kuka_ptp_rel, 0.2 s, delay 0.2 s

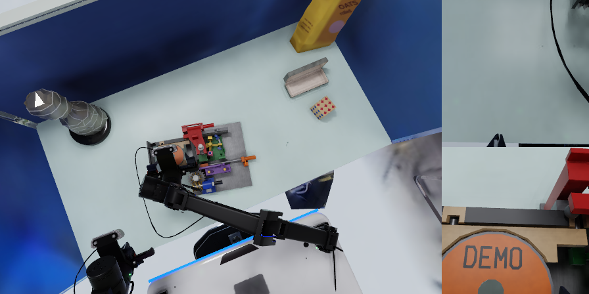R joints 53 145 132 -53 38 55, 439 81 73, 68 -14 -72, -20 -98 0, 85. L joints -10 56 61 -65 -5 -9, 231 273 194, 47 0 -88, -1 -100 0, 0. Camera 284 -35 968, 14 -6 -99, -37 -93 0

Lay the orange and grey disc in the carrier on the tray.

R: PTP_REL {A1 0.04, A2 0.09, A3 0.96, A4 -0.90, A5 -0.10, A6 0.03}
R: GRIP(87.6)
